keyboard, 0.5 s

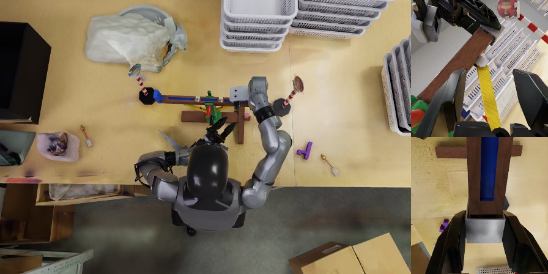R 178 1098 366, 7 100 0, 9 -1 100, 30. L 88 1145 309, 68 -38 62, 62 76 -21, 46. Camera 1340, 0 98 22, 100 0 0

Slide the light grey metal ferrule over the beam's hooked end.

R> a7 f1 w1 x2
